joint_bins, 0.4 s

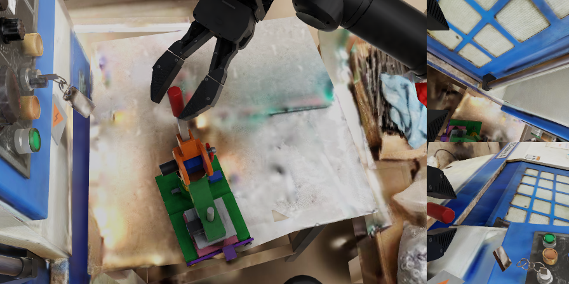R joints -46 -59 27 -96 -48 23 86, 447 -159 343, -15 91 -38, 99 16 1, 44. L joints 136 39 -172 -118 -164 69 48, 265 234 528, 54 -9 -84, -16 -99 0, 108. Camera 169 35 1039, 26 -26 -93, -71 -71 0

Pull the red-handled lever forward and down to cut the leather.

149 107 116 92 103 133 104 105 128 128 128 128 128 128 128 255
